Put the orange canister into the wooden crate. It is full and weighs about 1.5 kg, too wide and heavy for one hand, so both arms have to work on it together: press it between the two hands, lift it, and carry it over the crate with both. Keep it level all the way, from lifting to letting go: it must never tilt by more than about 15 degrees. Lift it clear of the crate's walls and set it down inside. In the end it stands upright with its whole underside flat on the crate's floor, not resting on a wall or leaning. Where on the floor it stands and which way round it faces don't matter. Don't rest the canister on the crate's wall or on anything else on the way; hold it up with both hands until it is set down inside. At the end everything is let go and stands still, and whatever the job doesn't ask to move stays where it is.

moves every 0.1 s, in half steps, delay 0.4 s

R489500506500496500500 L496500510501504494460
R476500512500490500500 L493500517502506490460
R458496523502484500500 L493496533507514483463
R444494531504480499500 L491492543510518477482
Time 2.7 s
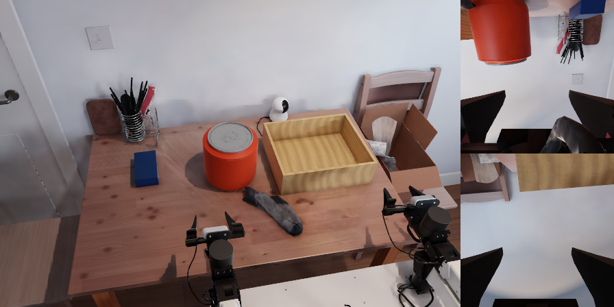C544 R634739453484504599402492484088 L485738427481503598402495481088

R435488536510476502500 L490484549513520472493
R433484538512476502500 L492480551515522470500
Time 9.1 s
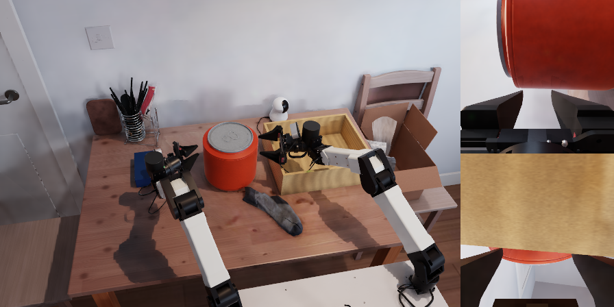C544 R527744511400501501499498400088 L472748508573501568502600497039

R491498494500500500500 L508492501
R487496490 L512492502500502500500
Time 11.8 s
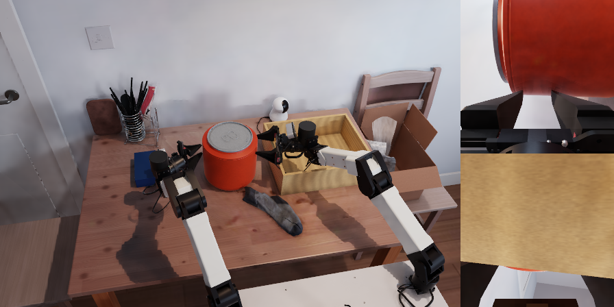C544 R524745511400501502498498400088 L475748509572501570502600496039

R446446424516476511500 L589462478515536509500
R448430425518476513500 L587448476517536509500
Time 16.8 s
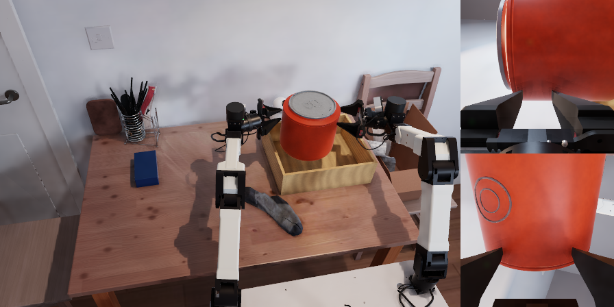C544 R596720520402501521479497402089 L548723527592501539500600498040

R455538454513472504500 L593512438523532498500
R455530454510472504500 L591510442518532499500
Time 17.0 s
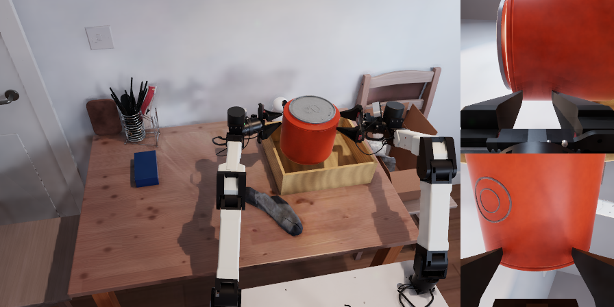C544 R597726521402501521479496402089 L549729528592501539500600497040

R456526456508472501500 L588512444514532498500
R467516464506478501500 L573514453508528499500
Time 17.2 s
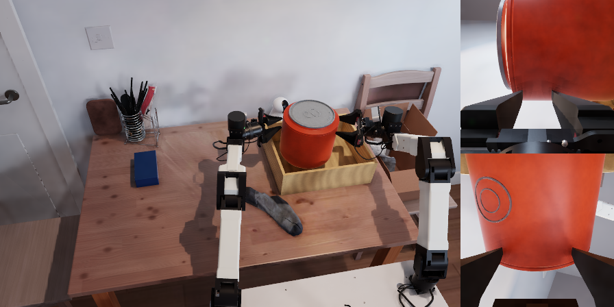C544 R597732521402501522478497402089 L549735528592501539500600498040

R476504472506482501500 L561512459506524499500
R481498479502486502500 L552512466502520498500
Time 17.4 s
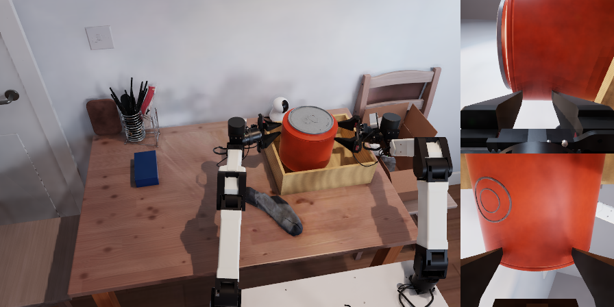C544 R597738521402501522478496402089 L549741528592502539500600497040

R483500479502486502500 L548516469500518500500
R491498482502488502500 L537512474498518500500
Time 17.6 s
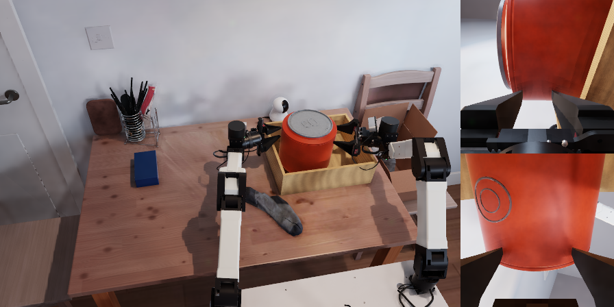C544 R597742521402502522478496402089 L550745528592502539500600496040

R497496483502490502500 L528510476498516500500
R501496484502490502500 L522508477498514500500
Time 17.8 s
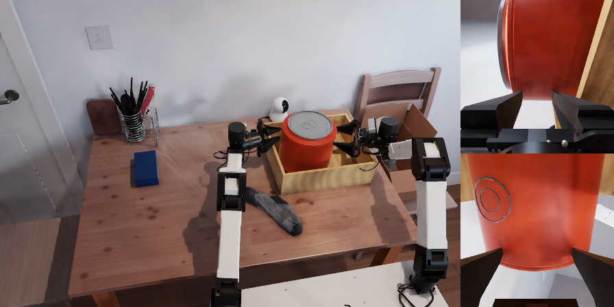C544 R597743521402502522478497402089 L550745528592501539500600497040

R502494486502490502500 L518508479498514500500
R506494487500492502500 L513508480498512500500
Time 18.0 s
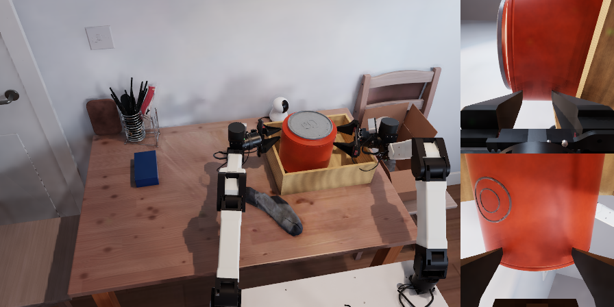C544 R598743521402501521478497402089 L550745528592501539500600497039

R510494487500492500500 L507508481498512500500
R514494490502494500500 L503506484498510500500
